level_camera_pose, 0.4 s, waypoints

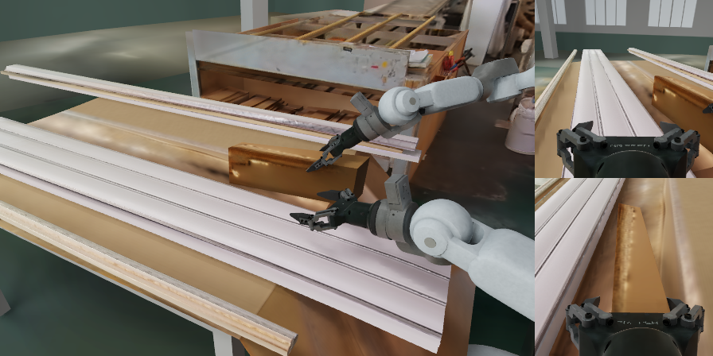R 130 515 948, -69 69 23, 33 2 94, 94. L 82 467 673, -73 26 64, 66 -2 75, 102. Camera 626, 0 51 86, 100 0 0
R532629487431569523533502594094 L520617418427526564566498575102

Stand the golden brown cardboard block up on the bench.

R532629487431568524533500594025 L521617418428526564566499575102
